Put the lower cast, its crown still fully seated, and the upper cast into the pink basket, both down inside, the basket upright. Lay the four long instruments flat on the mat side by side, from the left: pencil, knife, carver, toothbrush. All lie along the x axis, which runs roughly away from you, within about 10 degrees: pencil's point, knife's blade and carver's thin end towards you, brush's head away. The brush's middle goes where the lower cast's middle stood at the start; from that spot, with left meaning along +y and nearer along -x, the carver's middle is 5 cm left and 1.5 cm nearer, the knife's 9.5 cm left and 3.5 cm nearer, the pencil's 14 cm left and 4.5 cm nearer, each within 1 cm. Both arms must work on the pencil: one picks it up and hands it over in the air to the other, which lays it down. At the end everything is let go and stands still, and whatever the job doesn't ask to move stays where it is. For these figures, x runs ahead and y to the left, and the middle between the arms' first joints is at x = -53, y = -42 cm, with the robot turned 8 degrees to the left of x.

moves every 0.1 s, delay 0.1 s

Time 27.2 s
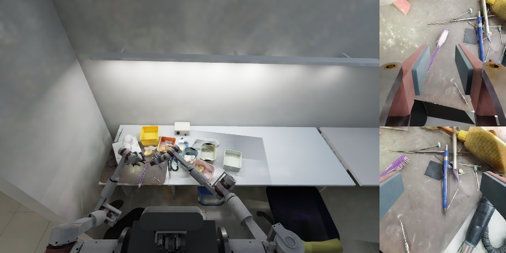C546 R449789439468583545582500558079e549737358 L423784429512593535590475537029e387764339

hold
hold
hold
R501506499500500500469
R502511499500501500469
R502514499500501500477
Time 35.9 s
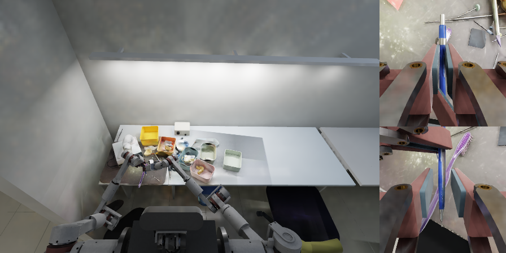C546 R429793421447578532583542536022e541748344 L424794431512593536589474538006e387767335

hold
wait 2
R503495498
R506491496
R508489496
R505493497
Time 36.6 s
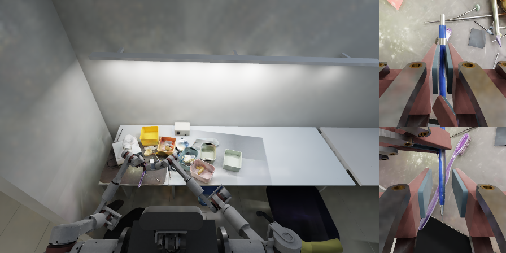C546 R430790420447578532583542536023e542748344 L424794431512593536589474538006e387767335

R505493498500500501507
R507491496500500500507e511500507
R507491497500500500505e512499509
R504495500
hold
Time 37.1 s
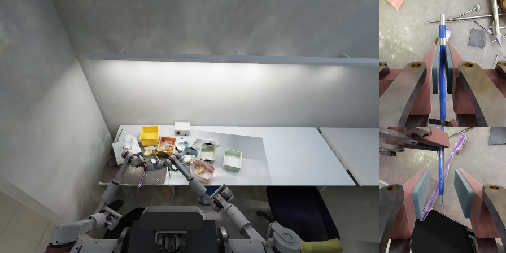C546 R433786418446578532583542536028e546749346 L424794431512593536589474538006e387767335

hold
hold
R504499500e501501500
R514496501500499499500e505505498
R530491503501498497500e510509496
R548488506501499496500e516514494
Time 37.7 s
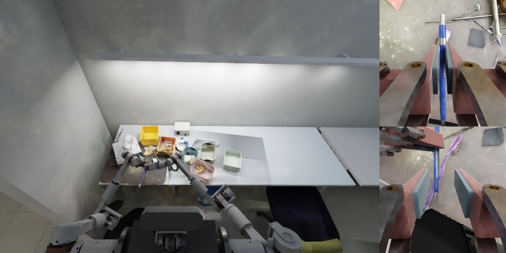C546 R438784418447579532583541537028e549751346 L424794431512593536589474538006e387767335

R566487508501499495500e521518491
R585487510501500494500e526521488
R604489509501503493500e530524485
R622492504501505491500e533525483
R636496495499507490500e535524480
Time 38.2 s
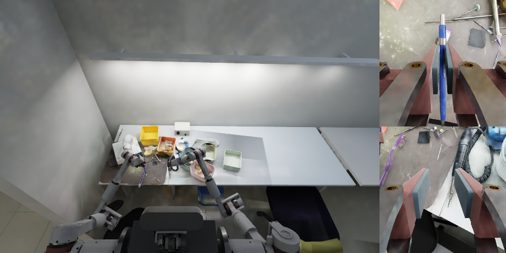C546 R482778422458584534588529538028e561761340 L424794431512593536589474538006e387767335

R644500483497509489500e535523478
R644502469496511488500e536521476
R637503455495512489500e536520475
R626503444494512490500e535517475
R609502438493512491500e532514476
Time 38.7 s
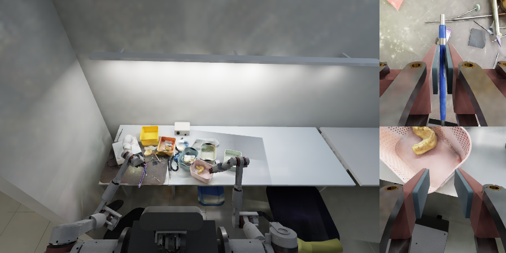C546 R555778408483593532597511521028e579771330 L424794431512593536589474538006e387767335

R588500439493512493500e528511479
R566499446495510495500e523508482
R546499458496507496500e517506485
R526500475497504498500e510503492
R509500491e504501497
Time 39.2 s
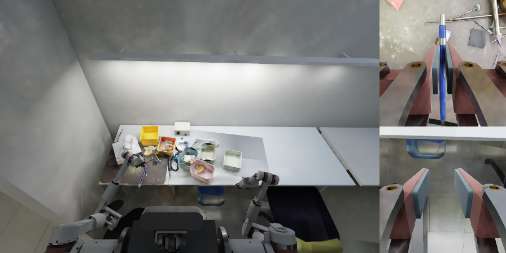C546 R592778381498597524600501504028e591776321 L424794431512593536589474538006e387767335

R502500498
hold
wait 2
L495501496500503501494e492500498
L484503486499511502494e472499493
L472505474499519503494e451497486
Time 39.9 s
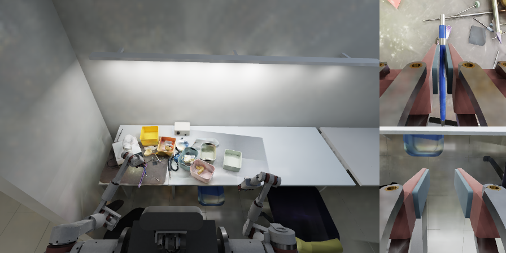C546 R594779380498597524600501503028e592776320 L424794430513593535591474534006e384766334

L466504466499523503494e441494481
L469502465498522503494e446491482
L479500476499514503494e464492488
L491500490500505501494e485497494
L497500498
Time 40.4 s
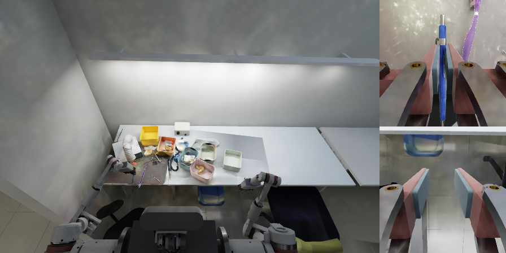C546 R594779380498597524600501503028e592776320 L410795415519594527598480503006e361763327

hold
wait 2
L494501504500502501494e496497502
L480504513499506501494e486489505
L463505523499508501494e475480508
L451500529501508500494e469474508
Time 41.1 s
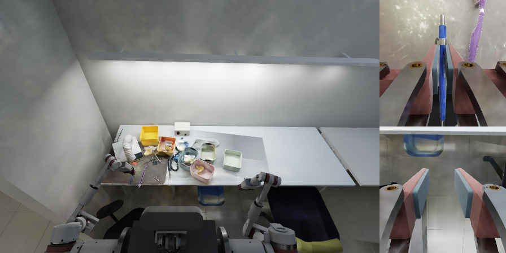C546 R594779380498597524600501503029e592776320 L406797418521595524598480496006e357761327

L452496527502506500494e471475506
L466496519501503500494e481482504
L485497508e493492502
L496499502
hold
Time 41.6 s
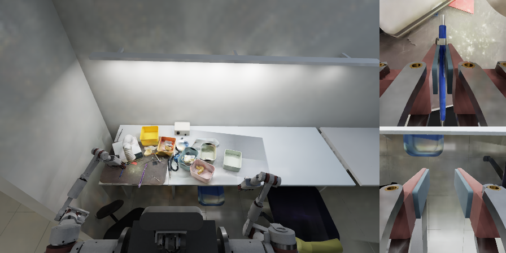C546 R594779380498597524600501503029e592776320 L389796427523594524597480488006e347752330

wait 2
L501505500
L502512501
L502514501
L501512500
L501511500
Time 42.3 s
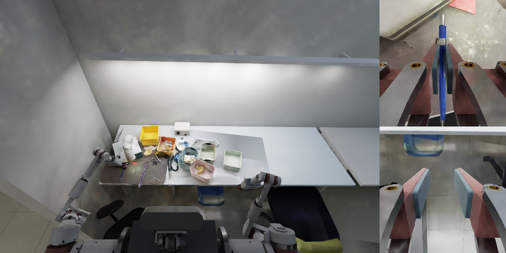C546 R594779380498597524600501503029e592776320 L390800428523594525597480488006e348753329

L501512500
L500508499
L500508499
L500510500
L500509500
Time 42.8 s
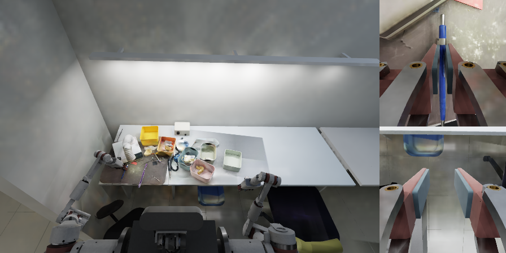C546 R594779380498597524600501503029e592776320 L390804428523594525597480488006e349755328

L500504500500500500515
L500501500500500500515
L500500500500500500513
hold
hold
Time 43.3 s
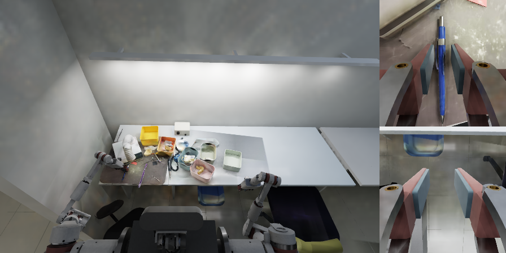C546 R594779380498597524600501503029e592776320 L390806428523594525597480488020e349755328

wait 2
L500494500
L500488500
L500486500
L500489500
L500489501
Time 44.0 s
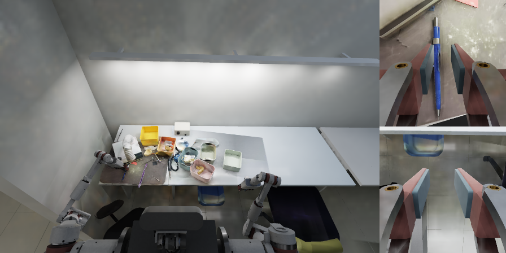C546 R594779380498597524600501503029e592776320 L391803428523594524597480487020e349754329

L500487501
L500485501
L500491500
L500497500
hold
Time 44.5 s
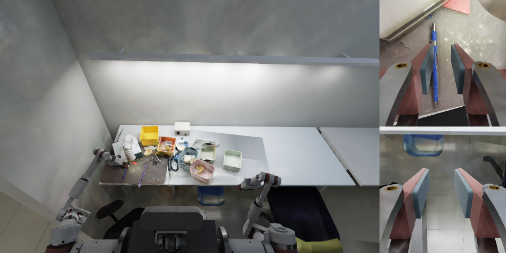C546 R594779380498597524600501503029e592776320 L391797428523594524597480486020e349753330

hold
L506502498499498500500e503503500
L522504490497495500500e513509501
L539505482496491501500e524515502
L552504478496489501500e533519503
L554500477497488500500e535519503
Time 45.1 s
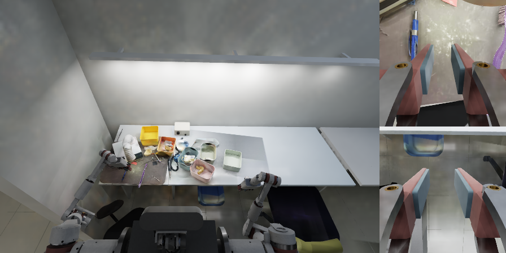C546 R594779380498597524600501503029e592776320 L401798423519595523598481499020e354756331

L546497480498489499500e531516502
L530496487499494499500e521510501
L512498495e509504501
L502500499
hold
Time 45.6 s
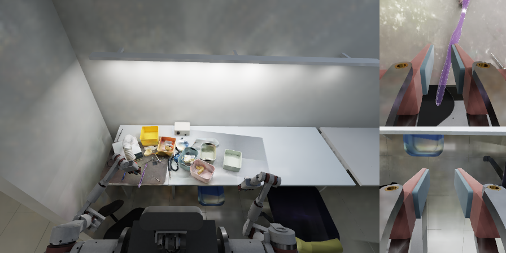C546 R594779380498597524600501503029e592776320 L418797416518596523597479512020e366762332

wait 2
L502500504500498500500e504499503
L508503515499495500500e513497511
L515505528499490501500e524494521
L523504538499487501500e535490529
L530503544499486502500e543485534
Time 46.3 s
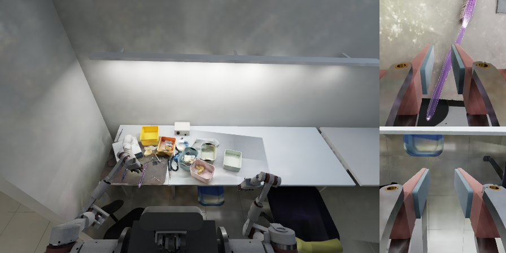C546 R594779380498597524600501503029e592776320 L420800424513597523595481524020e373760338

L535500547499485503500e548479537
L538495545500485504500e551474536
L537490541501487506500e550471533
L535487535502489506500e547469528
L530486529503491506500e540472521
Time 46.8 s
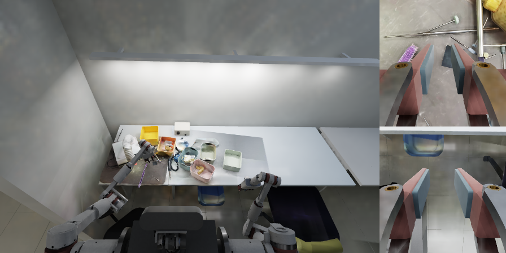C546 R594779380498597524600501503029e592776320 L437799447499597524587489549020e396749355

L522487521503493505500e530477515
L514490512502496503500e518486508
L506496504e507495503
L502499501
hold
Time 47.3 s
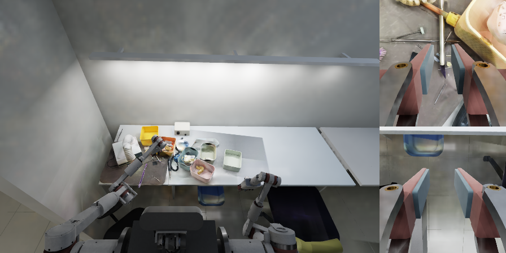C546 R594779380498597524600501503029e592776320 L446794455491596527583492556020e409740361

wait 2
L499506501
L499511503
L498514504500501500500
L499511503
L499511502
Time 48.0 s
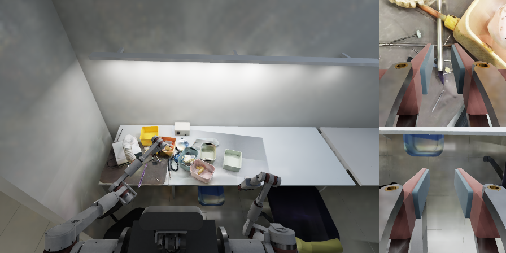C546 R594779380498597524600501503029e592776320 L445798457492596528583491556020e408740361

L499513502e493498502
L499509501e491498503
L497507501
L499509501
L500511500
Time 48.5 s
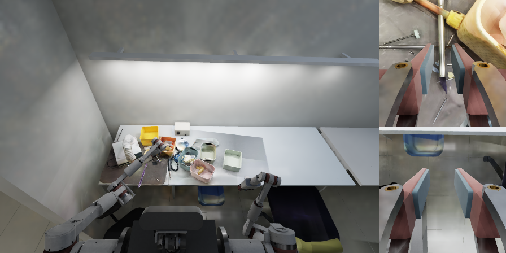C546 R594779380498597524600501503029e592776320 L445803457492596528583491555020e406740361

L500511499
L499507499
L500503499500501500480
L500501500500501500480e496498502
L500500500500500500490e496497502
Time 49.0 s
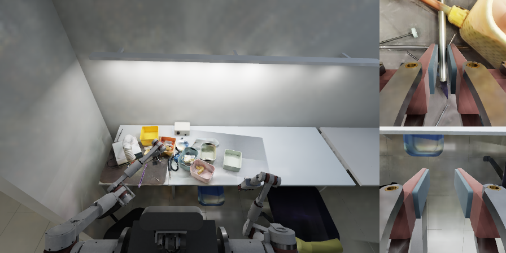C546 R594779380498597524600501503029e592776320 L445806457492596528583491554007e406741361

hold
hold
hold
L500494500
L500488500
L500486501
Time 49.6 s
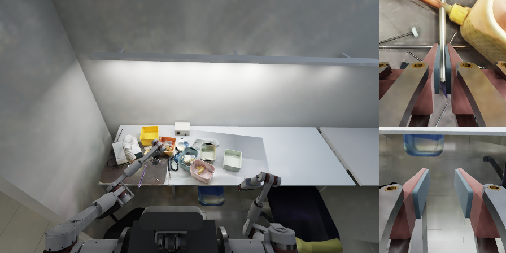C546 R594779380498597524600501503029e592776320 L445806457492596528584491554004e405741361

L500491501
L500490500
L500487500
L500487501
L500494500
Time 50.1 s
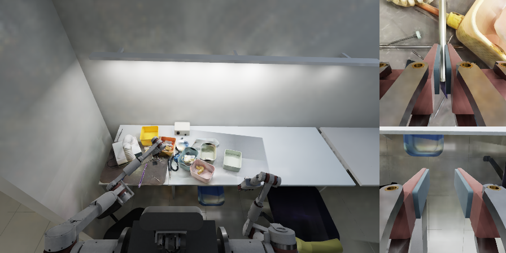C546 R594779380498597524600501503029e592776320 L445800457492596528584491554004e405739362

Le495496503
Le496496503
hold
hold
hold
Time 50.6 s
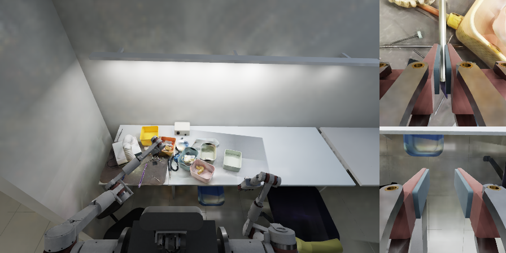C546 R594779380498597524600501503029e592776320 L445799457492596527584492554004e403738363

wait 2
L498500499e497501499
L492500494500503500496e487507496
L485500487501506500496e474514491
L479501478501508500496e463519487
L476501470501510500496e456520483
L475501464500512501496e454519480
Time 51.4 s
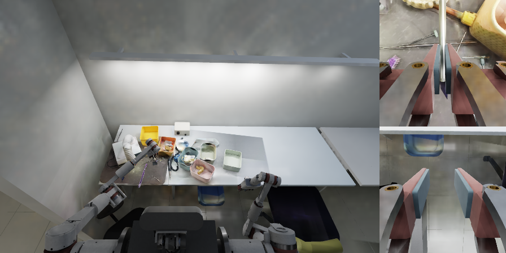C546 R594779380498597524600501503029e592776320 L439797450495595530588490546004e392743359

L477501460500512502496e456516479
L481500462500511501496e461513479
L485500467499510501496e469509482
L490501479499506501496e481505489
L496501491e492502495
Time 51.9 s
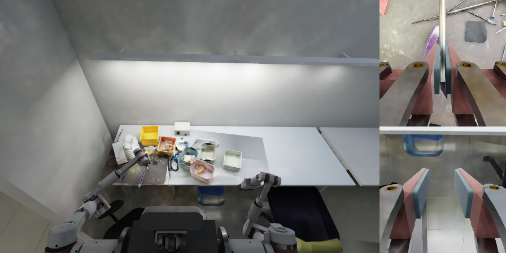C546 R594779380498597524600501503029e592776320 L429797432499595530596492528004e373750350

L499500498
hold
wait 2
L493502498500503500496e492500497
L475503492500509501496e472497490
L454503484499515503496e450492482
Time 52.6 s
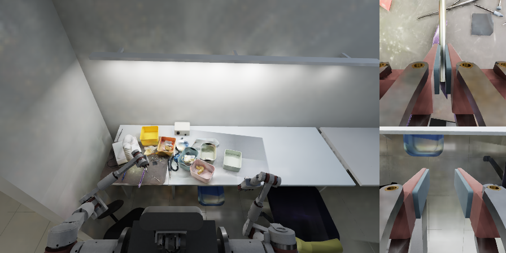C546 R594779380498597524600501503029e592776320 L427797430500595530597492523004e368750347

L442501478499520505496e438485476
L442498475499521505496e438480472
L451496476499518504496e448479474
L468496484499511503496e467485483
L486498493500504501496e487493493
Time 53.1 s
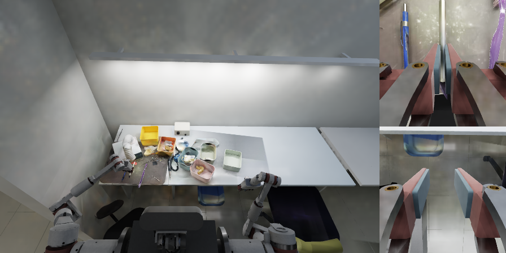C546 R594779380498597524600501503029e592776320 L401797419503596527599500489004e342743336

L497499498
L500501499
hold
hold
L500506500
L500512500
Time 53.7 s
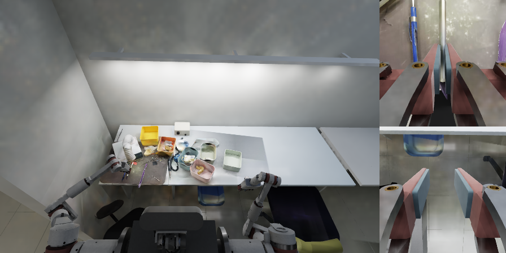C546 R594779380498597524600501503029e592776320 L400797418504596528599500487004e339741334

L500514499
L500512499
L501512499
L501513499
L500508499
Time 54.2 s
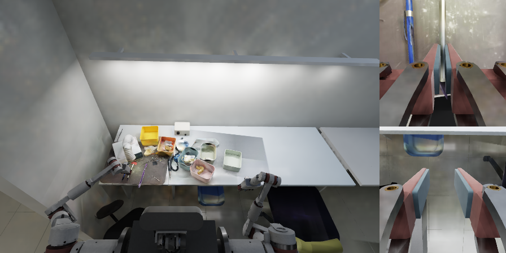C546 R594779380498597524600501503029e592776320 L399803418504596528599500487004e339743332

L500508500
L500510500
L500509500
L500504500500500501516
L500501500500500500516
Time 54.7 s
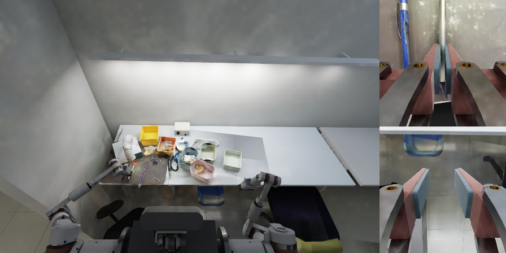C546 R594779380498597524600501503029e592776320 L399807418503596528599500487005e339745331

L501500500500500500513
hold
hold
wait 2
L500494500
L500488500
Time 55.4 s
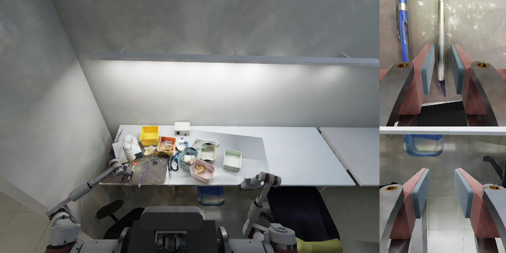C546 R594779380498597524600501503029e592776320 L399807417503596528599501487019e340745331

L500486500
L500489500
L500489501
L501487501e496490506
L500485501e496489506
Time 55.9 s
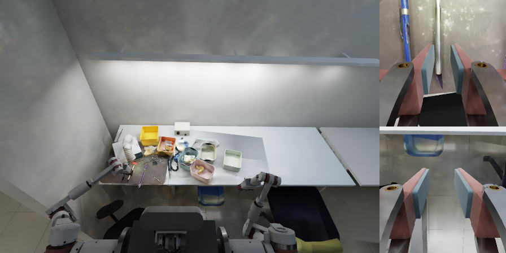C546 R594779380498597524600501503029e592776320 L400801417504596527599500486019e340743333

L499491500
L500497501
hold
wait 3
L503500500499502500500e502500502
L514500501498508500500e509501509
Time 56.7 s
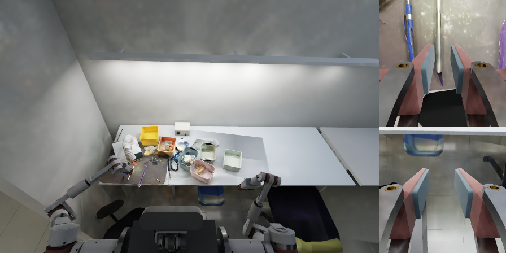C546 R594779380498597524600501503029e592776320 L400798417504596527599500486019e339741335

L528499502497515501500e517501516
L540497503497521502500e525500523
L545494503497524502500e529499526
L546492502497525501500e530497526
L543491501498524501500e528495524
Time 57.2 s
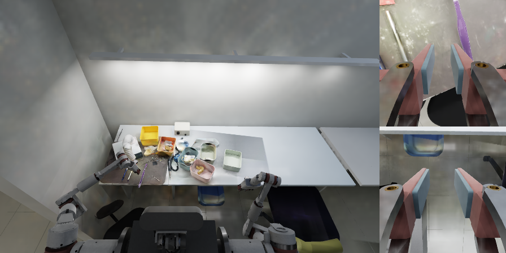C546 R594779380498597524600501503029e592776320 L417797418509598519588501453019e349741343

L534491501499519501500e524495519
L521494501499511501500e516496513
L509497501499504501500e507497506
L502499500
hold
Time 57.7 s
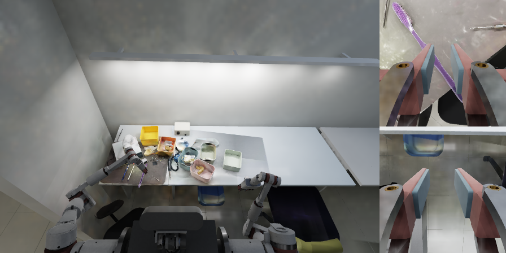C546 R594779380498597524600501503029e592776320 L429794418511598515575501434019e357739351

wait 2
L500501505500501500500e501499501
L500502517500504500500e506495506
L498503531500507500500e512490513
L497503541499509500500e517485518
L496502545499511500500e521482521
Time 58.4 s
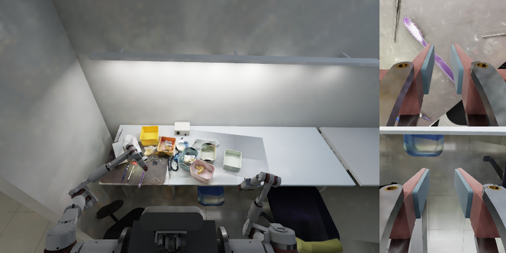C546 R594779380498597524600501503029e592776320 L428796427512599513569501428019e361736355

L496500544500510500500e522480520
L496499539500509499500e520481518
L497498530500507499500e516483514
L498498518500504499500e510489509
L499499507e505496504
